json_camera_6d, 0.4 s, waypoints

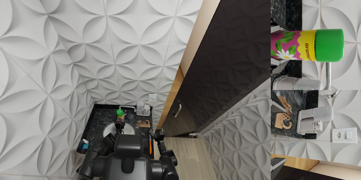R 205 381 1072, -10 -55 83, 99 -8 7, 102. L -149 284 1135, 4 -67 75, 100 2 -3, 59. Camera 1187, -1 -65 -76
{"right": {"position": [0.205, 0.381, 1.072], "rotation": [-0.028, -0.831, -0.556, 0.995, -0.077, 0.066], "gripper": 0.102}, "left": {"position": [-0.149, 0.284, 1.135], "rotation": [0.000, -0.746, -0.666, 0.999, 0.024, -0.027], "gripper": 0.059}}

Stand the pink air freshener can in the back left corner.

{"right": {"position": [0.165, 0.346, 1.074], "rotation": [-0.061, -0.822, -0.566, 0.970, -0.182, 0.160], "gripper": 0.088}, "left": {"position": [-0.211, 0.277, 1.143], "rotation": [-0.020, -0.743, -0.669, 0.994, -0.084, 0.063], "gripper": 0.019}}
